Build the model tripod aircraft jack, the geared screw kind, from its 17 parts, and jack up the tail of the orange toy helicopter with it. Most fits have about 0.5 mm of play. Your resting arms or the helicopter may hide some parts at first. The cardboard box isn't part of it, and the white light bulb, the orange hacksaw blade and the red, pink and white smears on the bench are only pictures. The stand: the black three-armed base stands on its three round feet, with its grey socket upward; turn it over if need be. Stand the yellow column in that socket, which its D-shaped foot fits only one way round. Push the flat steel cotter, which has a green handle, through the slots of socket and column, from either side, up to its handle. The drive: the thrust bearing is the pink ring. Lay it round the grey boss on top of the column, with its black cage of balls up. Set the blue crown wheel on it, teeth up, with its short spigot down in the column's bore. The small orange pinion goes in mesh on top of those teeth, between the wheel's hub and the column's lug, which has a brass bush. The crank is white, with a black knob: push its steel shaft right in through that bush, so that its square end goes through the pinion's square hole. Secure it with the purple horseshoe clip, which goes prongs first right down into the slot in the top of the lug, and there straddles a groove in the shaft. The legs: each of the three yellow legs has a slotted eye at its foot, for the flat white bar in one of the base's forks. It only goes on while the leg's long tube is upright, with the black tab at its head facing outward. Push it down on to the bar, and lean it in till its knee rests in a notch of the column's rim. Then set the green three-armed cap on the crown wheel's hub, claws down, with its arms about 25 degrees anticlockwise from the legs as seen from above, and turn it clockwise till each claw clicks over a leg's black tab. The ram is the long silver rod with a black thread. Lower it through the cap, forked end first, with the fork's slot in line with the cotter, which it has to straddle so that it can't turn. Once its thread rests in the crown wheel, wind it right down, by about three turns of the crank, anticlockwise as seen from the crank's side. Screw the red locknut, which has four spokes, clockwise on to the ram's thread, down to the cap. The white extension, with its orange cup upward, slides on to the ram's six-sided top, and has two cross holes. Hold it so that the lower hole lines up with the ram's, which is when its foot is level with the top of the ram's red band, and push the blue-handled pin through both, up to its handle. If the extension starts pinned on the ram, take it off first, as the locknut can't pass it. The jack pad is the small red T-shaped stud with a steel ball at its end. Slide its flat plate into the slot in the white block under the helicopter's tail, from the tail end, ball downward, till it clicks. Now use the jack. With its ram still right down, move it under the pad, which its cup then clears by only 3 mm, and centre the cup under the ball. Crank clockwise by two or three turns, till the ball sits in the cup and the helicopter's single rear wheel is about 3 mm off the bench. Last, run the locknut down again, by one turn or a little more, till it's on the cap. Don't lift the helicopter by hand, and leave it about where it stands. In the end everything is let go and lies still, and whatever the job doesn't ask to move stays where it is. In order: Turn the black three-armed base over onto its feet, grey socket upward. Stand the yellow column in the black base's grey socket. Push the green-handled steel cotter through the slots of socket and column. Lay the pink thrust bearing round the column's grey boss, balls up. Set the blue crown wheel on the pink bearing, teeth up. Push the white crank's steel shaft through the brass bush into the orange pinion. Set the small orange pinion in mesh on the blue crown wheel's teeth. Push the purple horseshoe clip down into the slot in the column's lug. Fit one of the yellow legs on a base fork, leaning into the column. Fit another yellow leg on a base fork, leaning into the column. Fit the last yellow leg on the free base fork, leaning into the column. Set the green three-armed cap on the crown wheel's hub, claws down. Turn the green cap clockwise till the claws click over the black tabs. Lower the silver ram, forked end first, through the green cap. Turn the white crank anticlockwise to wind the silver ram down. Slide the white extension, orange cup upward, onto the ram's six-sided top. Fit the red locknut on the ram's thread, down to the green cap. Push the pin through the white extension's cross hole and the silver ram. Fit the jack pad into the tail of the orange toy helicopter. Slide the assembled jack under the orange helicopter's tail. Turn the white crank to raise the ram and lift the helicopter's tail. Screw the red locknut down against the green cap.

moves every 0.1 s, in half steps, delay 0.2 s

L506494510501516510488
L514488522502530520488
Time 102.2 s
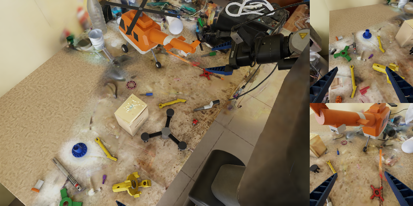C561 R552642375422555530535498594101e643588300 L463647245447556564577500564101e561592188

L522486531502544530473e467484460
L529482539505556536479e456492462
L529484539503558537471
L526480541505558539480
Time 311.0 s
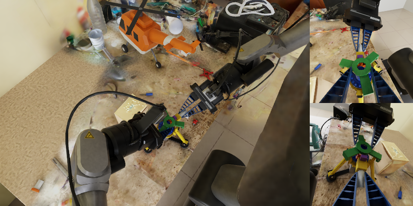C561 R522656322424546455438469572014e627581362 L510649312571551549558499418039e481593220

L497506500
L497506500
L497506500
L497506500
L497506500
L497506500
L497506500
L497506500
L497500500500496500490
L500496500500492500490
L496496498503488500490
L493498495506488500490
L492502494506488500490
L493500495506488500490
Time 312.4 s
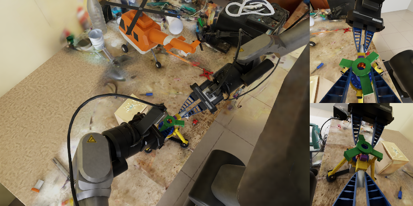C561 R522656322424546455438469572014e627581362 L510649313568550554562500422039e482593217

L490500495506488500490
L490500495506488500490
L495498497504492499490
hold
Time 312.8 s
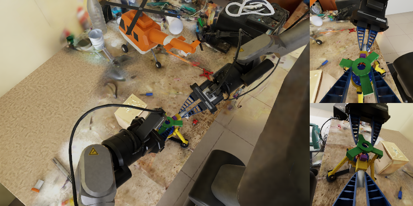C561 R522656322424546455438469572014e627581362 L508649312563548561569503427039e485594211

hold
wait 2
L499502499
L500506497501504499490
L500508497
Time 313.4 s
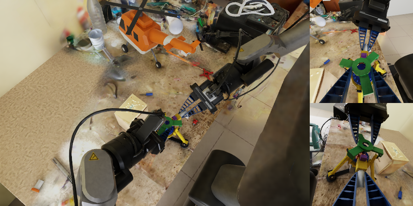C561 R522656322424546455438469572014e627581362 L508649312562547563570503429039e486595210

L500508503
L500504503500500500514
L501502501500500500513
L500500500499500501511
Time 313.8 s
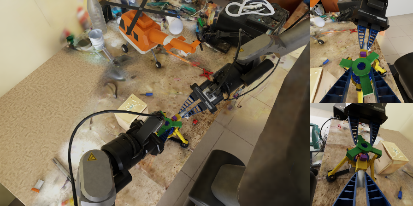C561 R522656322424546455438469572014e627581362 L508650311563546563569503428039e486595210

hold
hold
hold
hold
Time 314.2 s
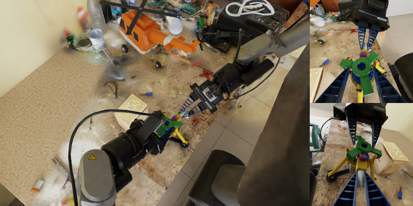C561 R522656322424546455438469572014e627581362 L508650312563546563569503428050e486595210

L501500501497486500500
L503500503494472500500
L509502498492468499500
L511502498492468499500
L509500498496482501500
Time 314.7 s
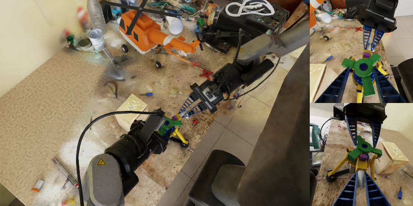C561 R522656322424546455438469572014e627581362 L507650313554549569578501438050e488595206

L507502496
hold
hold
hold
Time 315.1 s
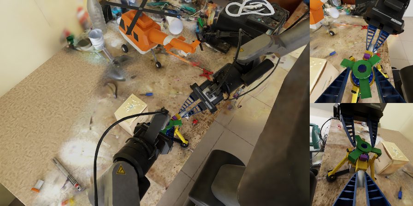C561 R522656322424546455438469572014e627581362 L509650312546551573585500447050e490594200

L501502499500492500500
L501502499500484500500
L506502495499480501500
L504502496499480501500
L504500496500490500460
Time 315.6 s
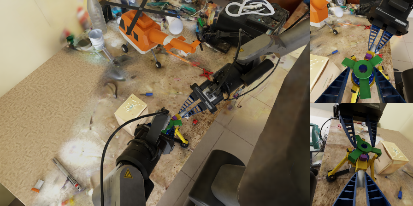C561 R522656322424546455438469572014e627581362 L508650313539551576589501454050e491594198

L503500497500498500460
L501500499500500500462
L501500499500500500462
L501500499500500500462
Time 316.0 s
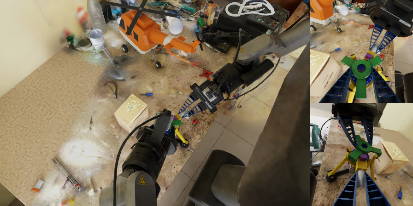C561 R522656322424546455438469572014e627581362 L509650312534551579592501460040e493594195

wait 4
L500498500501504499490
L500496500502508496490
L496500501500510497490
L494500502500510500490
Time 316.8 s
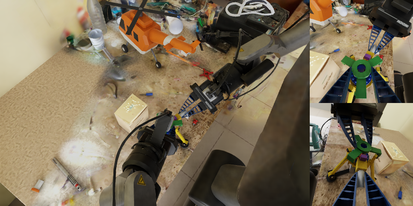C561 R522656322424546455438469572014e627581362 L510650312536551578591500458040e493594196

L497500503500510500490
L497500503500512500490
L497500503500512500490
L497500503500510500490
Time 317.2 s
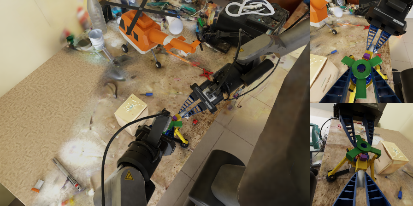C561 R522656322424546455438469572014e627581362 L509650312541550576588500452040e491594198

hold
hold
hold
hold
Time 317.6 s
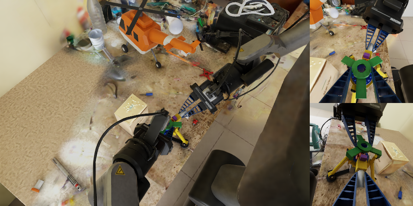C561 R522656322424546455438469572014e627581362 L509650312546551573584500446040e489594201

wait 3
L501500501500506500490
L501500501500510500490
L503500503499512499490
L504500502499512499490
L501498501500512500490
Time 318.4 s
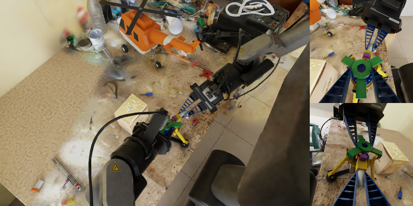C561 R522656322424546455438469572014e627581362 L509650312550551571582500442040e488594203

L499498501500512500490
L499498501500508500490
hold
hold
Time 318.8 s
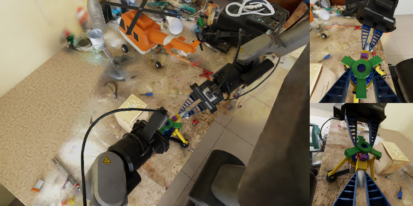C561 R522656322424546455438469572014e627581362 L509650312556551566577499436040e486594206

hold
L500500500500506500490
L500500500500512500490
L499498501499514501490
L499498501497514503490
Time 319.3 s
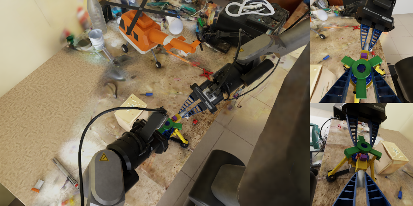C561 R522656322424546455438469572014e627581362 L509650312558551564574499433040e485594208

L499500501499514501490
L500500503500514500490
L500500503500514500490
L499500501500514500490
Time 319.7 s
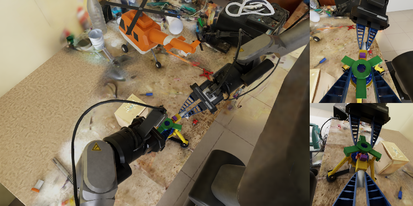C561 R522656322424546455438469572014e627581362 L509650312564552557567499426040e483593213

L499500501500514500490
L499500501500514500490
L499500501500508500490
hold
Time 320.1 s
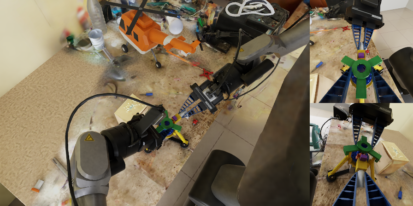C561 R522656322424546455438469572014e627581362 L509650312570552550559499419040e481593219

hold
hold
R500500497500500500514 L501500501501500501514
R500500497500500500514 L500500500501500501510
R499498499500500500511 L500500500500500500508
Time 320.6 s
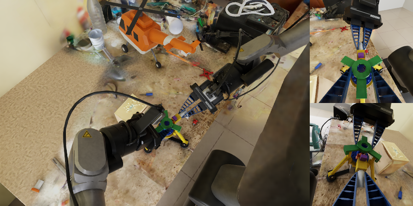C561 R522656322424546455438469572015e627581362 L509650312571552548557499418040e480593221

R496492501
R494492500
R493492498
R493492498
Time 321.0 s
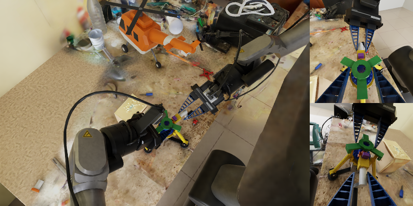C561 R523657322424548455438469572026e628581362 L509650312571552548557500418048e480593221

R505484506 L488492492
R518476514 L477484483
R533456519489506502500 L448484469500508516494
R541440517479512503500 L429488456501518528494
R541422507461524505500 L417498451502528544486
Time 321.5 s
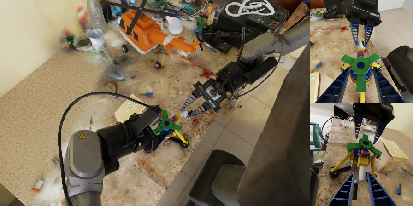C561 R526654323424547455438470573026e631579361 L506648310571553547556500417047e479591220

R536410495449532505500 L415508450500536554489
R527424492456526504500 L417512448499538557490e461438492
R519442494467520505500 L417514448499538557495e467438484
R506466498481512503500e522494470 L416520444499538557500
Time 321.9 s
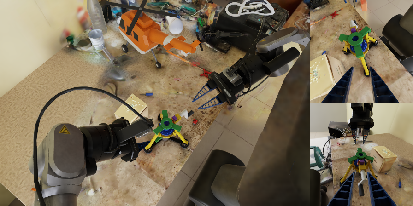C561 R534640324416533457452491587026e643573353 L490649300559573533534514407033e472582218

R500486500494504502500 L418522447501538555500
R496490501 L417528445501538555500
R496490501 L418530447501538555500
R496490501 L420538446499538557500
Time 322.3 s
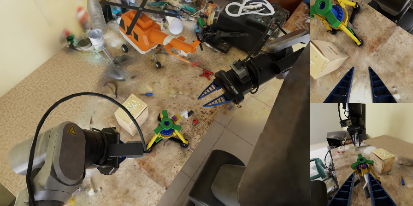C561 R536635323413527459458500591026e647571348 L475653290536591522504522402030e468573214

R494490502 L423546443498538555500
R493490501 L426552443498538552500
R494490500 L423554443500538554500
R494490500 L426556440500536554500
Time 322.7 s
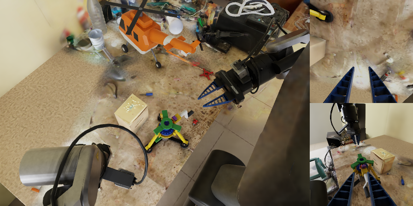C561 R536636323413527459458500591026e647571348 L455661279497599517465515408030e469570206

R496492501 L428558440498536552500
R494492502 L446548451498530540500
R494492502 L460538458497520530500
R493490501 L480518480500510516500
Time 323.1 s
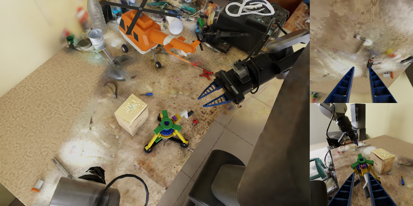C561 R536635323413527459458500591026e647571348 L440670270467592522441498419030e473572199

R494490500 L499510490
R494490500
R493490501
R493490501
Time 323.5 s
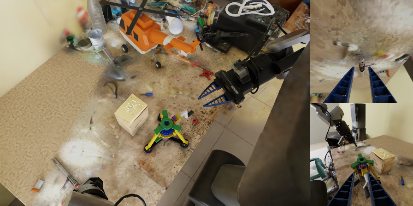C561 R536636323413527459458500591026e647571348 L435675265458587525435490425030e476575196

R494492502
R494492502
R494492502
R494490500
R494490500
R494492500
R496492501
R496494501
R496494501
R496494501
R496494501
R496494501
R496494501
R497496500
hold
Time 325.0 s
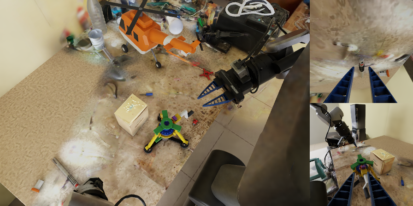C561 R536635324413527459458500591026e647571348 L435675265458587525435490425030e476575195

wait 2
L493516507496502501500
L482530513493502504500
L486530518496502504500
L489524512
